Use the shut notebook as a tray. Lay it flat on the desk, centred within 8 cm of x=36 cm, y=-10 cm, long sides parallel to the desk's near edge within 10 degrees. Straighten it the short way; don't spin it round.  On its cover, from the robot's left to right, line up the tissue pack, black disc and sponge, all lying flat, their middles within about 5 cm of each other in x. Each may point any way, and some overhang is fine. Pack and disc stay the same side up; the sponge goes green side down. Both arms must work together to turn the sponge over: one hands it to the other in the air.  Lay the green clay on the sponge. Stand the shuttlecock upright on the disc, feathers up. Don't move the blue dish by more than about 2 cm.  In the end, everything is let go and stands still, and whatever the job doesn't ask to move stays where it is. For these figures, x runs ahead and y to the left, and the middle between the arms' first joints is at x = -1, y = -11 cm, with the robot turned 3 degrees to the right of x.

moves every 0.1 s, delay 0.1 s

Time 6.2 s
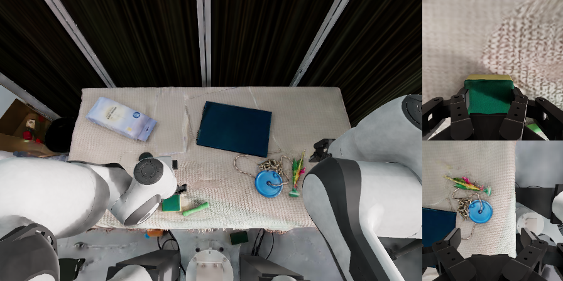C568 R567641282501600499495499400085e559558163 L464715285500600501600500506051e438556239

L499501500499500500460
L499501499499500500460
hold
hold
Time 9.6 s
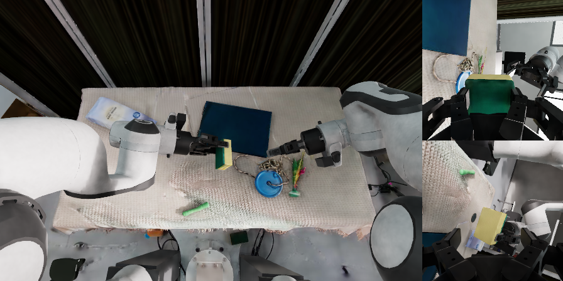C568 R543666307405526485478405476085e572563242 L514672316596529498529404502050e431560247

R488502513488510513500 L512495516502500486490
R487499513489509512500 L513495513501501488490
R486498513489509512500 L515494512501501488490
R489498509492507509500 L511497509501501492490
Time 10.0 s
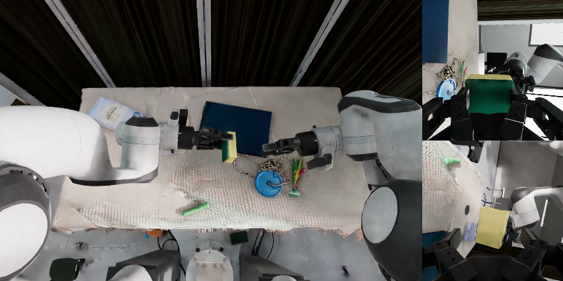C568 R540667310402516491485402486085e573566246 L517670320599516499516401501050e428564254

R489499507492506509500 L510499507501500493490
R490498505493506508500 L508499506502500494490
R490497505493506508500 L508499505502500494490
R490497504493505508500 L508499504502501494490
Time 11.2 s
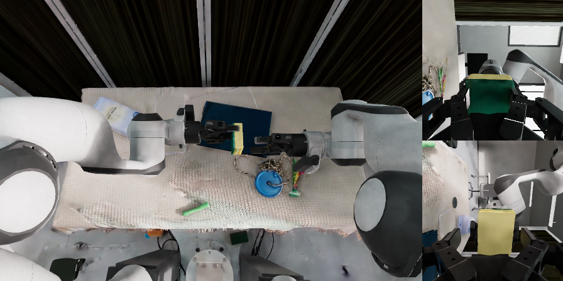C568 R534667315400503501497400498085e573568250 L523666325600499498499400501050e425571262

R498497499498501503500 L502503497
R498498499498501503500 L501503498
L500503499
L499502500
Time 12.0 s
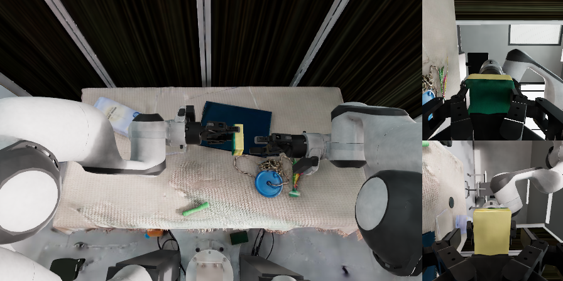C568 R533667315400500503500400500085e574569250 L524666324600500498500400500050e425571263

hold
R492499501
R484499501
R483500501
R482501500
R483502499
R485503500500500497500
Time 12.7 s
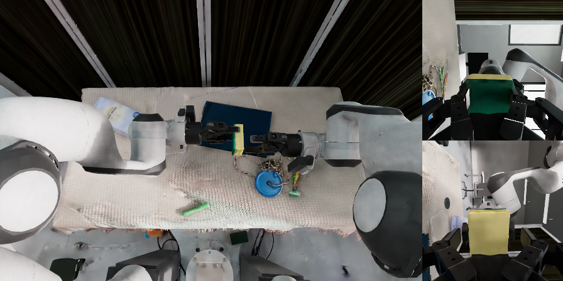C568 R529666315400497502503400500085e573569250 L524666324600500498500400500050e425571263

R487504500500501496500
R488504500500501496500
R488504499500501496500
R488503499500500496500
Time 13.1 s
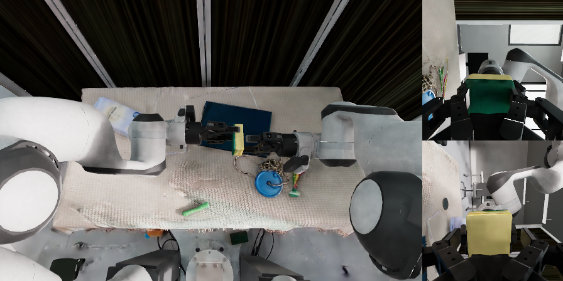C568 R526666315400497502503400501085e572569251 L524666324600500498500400500050e425571263

R488503499501500496500
R490502499501501496500
R493502499501501496500
R495502499501501496500
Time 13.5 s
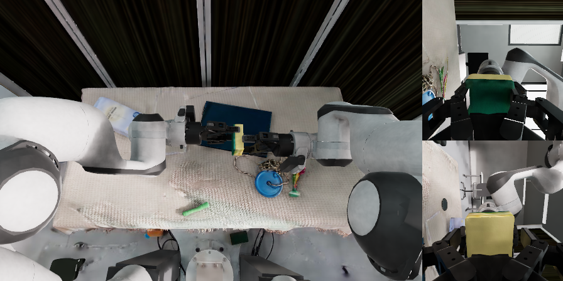C568 R523666315400497502504400501085e571569251 L524666324600500498500400500050e425571263

R497502499501501496460
R497502499501501496460
R497502499501501496460
R497501498501500496460
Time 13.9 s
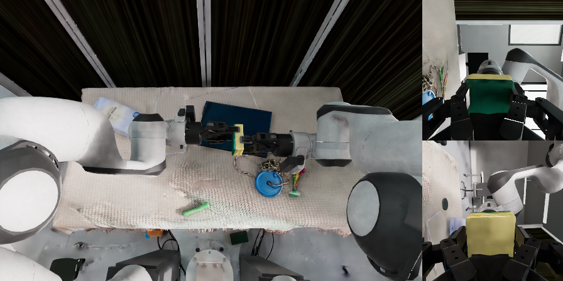C568 R523666315400497502503400501068e571569250 L524666324600500498500400500050e425571263

R498500498501500497460
R498499498500500498460
R498500498500499499460
R498500498500499500460
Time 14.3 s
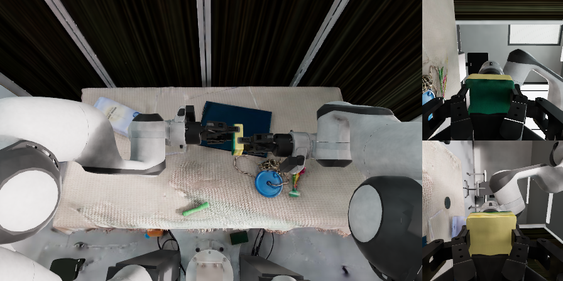C568 R523666315400500503500400500052e570567249 L524666325600499498499400500050e425571263

R498501498500499500460
R498501498
R498501498
R498501498
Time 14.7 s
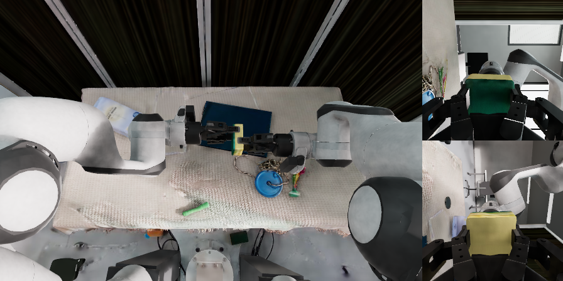C568 R523666315400500503500400500052e570567249 L523666324600499498499400500050e425571263

R498500498
R498500498
R498500498
R498500498
R498500498
R498500498
R498500498
R499500498
R499500498
R499500498 L501500500500500500535
R499500498 L501500500500500500535
R499500498 L501500500500500500535
L500499500500500500528
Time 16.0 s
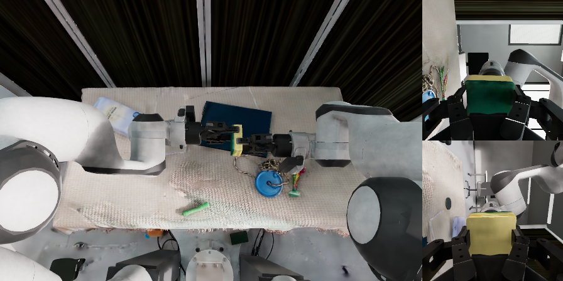C568 R521667314400501502499400501052e570567249 L524667324600500497500400500066e425571263

R505499502 L500499501500499500519
R507498503 L499499501500499500511
R507498503
R507498503
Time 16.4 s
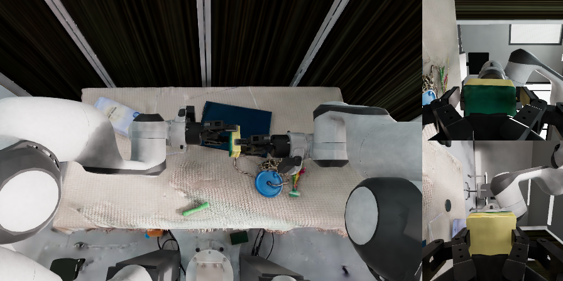C568 R521667314400501502499400501052e569567249 L524667324600500497500400500085e425571263

R505499502
R502499501
hold
hold
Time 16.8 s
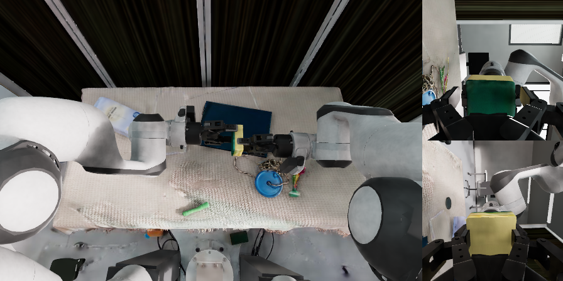C568 R523667315400501504499400500052e570567249 L524667324600500498500400500085e425571263

hold
hold
L484500498501501501500
L469502496502502502500
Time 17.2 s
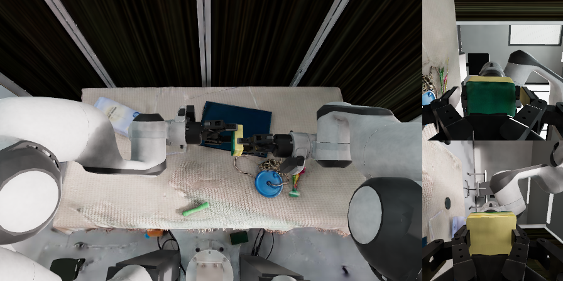C568 R522666315400500503500400500052e570567249 L524666325600500498500400500085e425571262

L456503493502503504500
R505506505499500493490 L456508482506507509500
R510511510498501485490 L463510472509511513500
R515516515497502479490 L475511465511514516500
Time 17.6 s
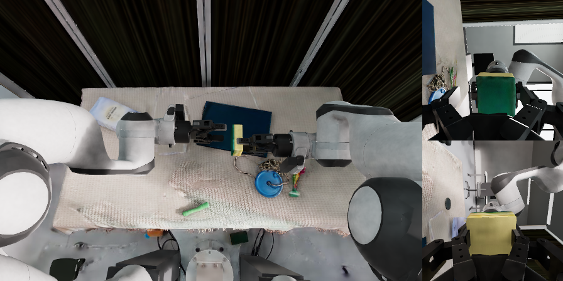C568 R523667315400502502498400500052e570567248 L513669325600506497506400496085e423569260

R517515517497503475490 L484512462513516518500
R517514518496503474490 L487515461514516520461
R516514517496503474490 L488517462514516522461
R516515516496504474490 L489518462514516522464
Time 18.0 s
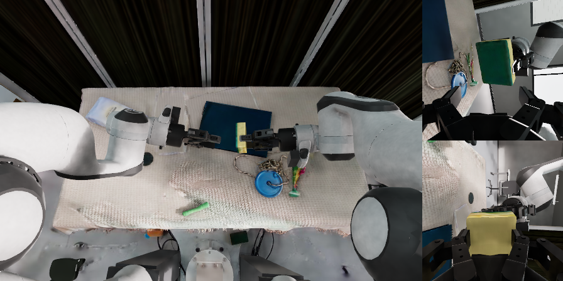C568 R528672321404527503473404502052e568564244 L507673316595526485523405481073e427563252

R517516516496504474490 L488518462514516522473
R517516516496505474490 L488518462515516522482
R518516516496505474490 L487518463515516522491
R518515517496505474490 L486517463515516522500
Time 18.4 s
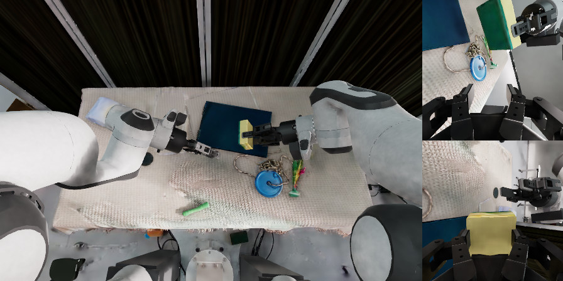C568 R532677325412548504452412504052e565561241 L505677308587545478536413466046e432559245

R519515517496505474490 L486517463515516522500
R519515517496505475490 L485517463515516521500
R519515517496505475490 L485517463514516521500
R519515517496506475490 L484517464514516522500
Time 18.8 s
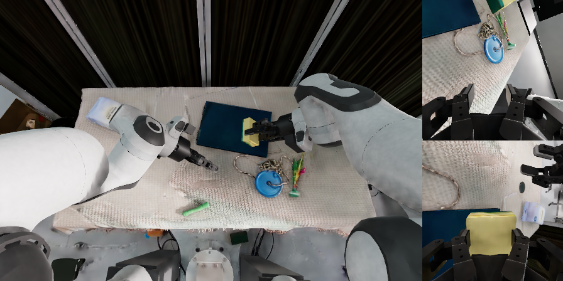C568 R538682329428569504431428507052e562560239 L502682300572565475547428449046e438555236

R520515517497506475490 L484516465514516522500
R519515517497506475490 L484515465514516522500
R520516518497506475490 L484515466514516522500
R520516519498506475490 L483515466514515522500
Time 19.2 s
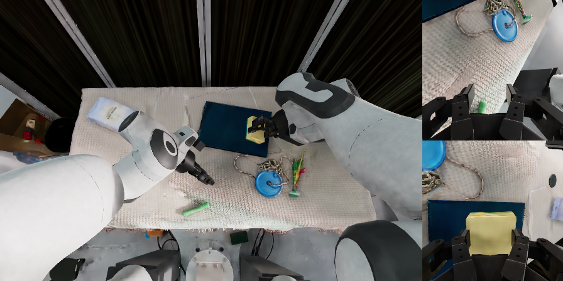C568 R543686333448585503415448511052e559560239 L499687291554581476551446432046e444552226

R520518520498506475490 L483515467514514522500
R520520521498506476490 L483516467514514523500
R520522521498506476490 L483518468514514523500
R520525522498506476490 L484522469513513522500
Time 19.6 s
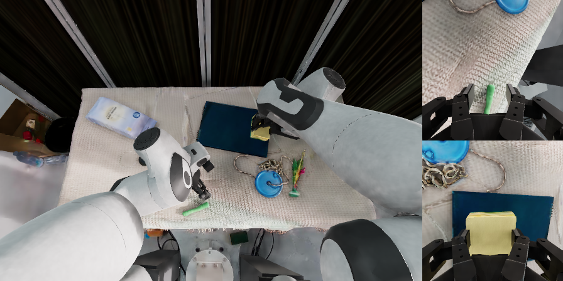C568 R549690337470596501405470513052e556561241 L496693283533593483548468419046e449551216

R519525521499506477490 L485524471512512520500
R514521519500505482490 L488520477509509516500
R510523515500505487490 L491519482507507512500
R508522512501504492490 L493518487506506510500
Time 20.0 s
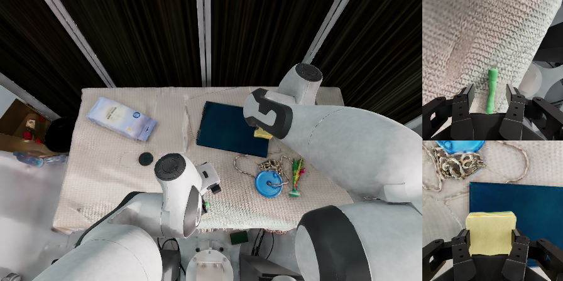C568 R553695341491600499402491516052e551565246 L492699275514599492543487411046e452551210

R507522510501504494490 L495517489504505508500
R507520509501504495490 L498517490502504506500
R506517508501504495490 L499516492501503504500
R505514508502503496490 L501515493500502503500
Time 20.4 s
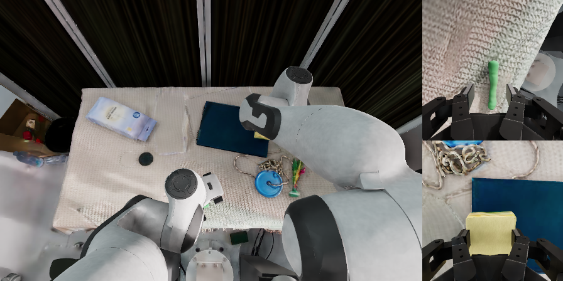C568 R554701342496600498401496517052e549568249 L489703273504600499538497408046e453552211

R504513508502503496490 L501514492500501502500
R504512508502503496490 L502514492500501502500
R504513507502503496490 L502514491500501502500
R503510507502503497490 L503511492
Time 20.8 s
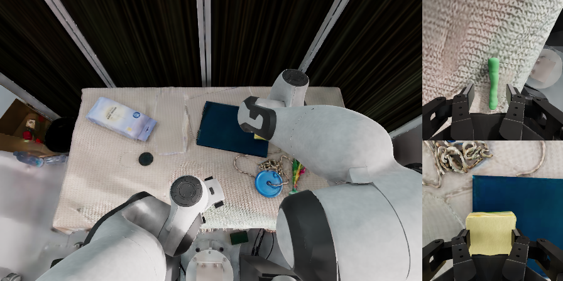C568 R555704343498600499401498517052e548569251 L488706272500600502536501407046e453552215

R503508506502503497490 L505508493
R503505506502503498490 L505505495
R502503506502504498490 L505504496
R502502506502504498490 L504503496
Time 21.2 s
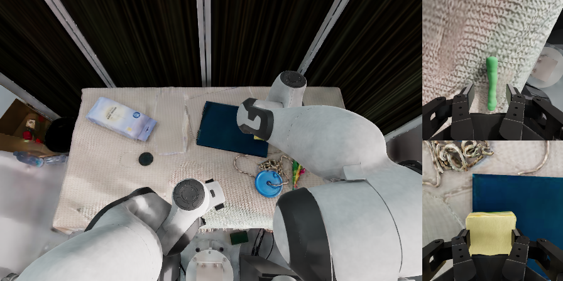C568 R555706343499600499401499516052e547570252 L488707271499600502536502407046e452552219

R502502506502503498490 L504503496
R502503504501502498490 L504503496
R501503503 L503502498
R501502502 L502501499
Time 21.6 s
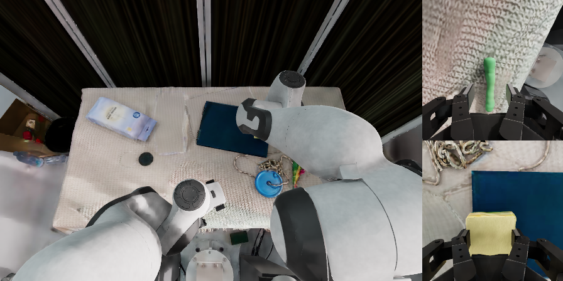C568 R555706344500600500402500519052e547571252 L489708270500600501536501407046e451552220

hold
hold
hold
L500499502
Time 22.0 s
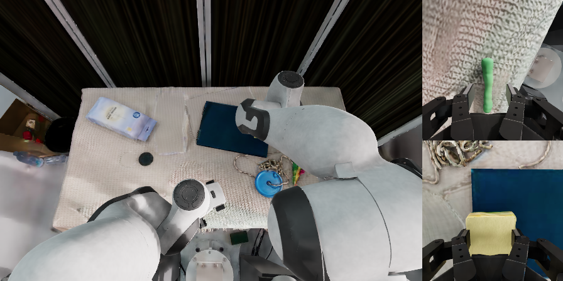C568 R556707345501600500402501519052e546571253 L489708270500600500536500407046e450552222

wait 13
R499503498 L496507501
R498506498 L494514502
R498509497500501501490 L495518501e473510554
R497513497 L500522497497498497500e475513559
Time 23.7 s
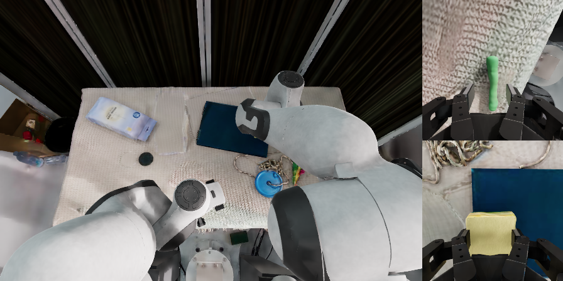C568 R556707345501600500402501519052e546572253 L487709272497600503534504406046e449552224

R497515497 L507524493496498496500e481516557
R497517498 L512525490496498496500
R497514499 L515518491496498496500
R498510500 L516511493497498497500
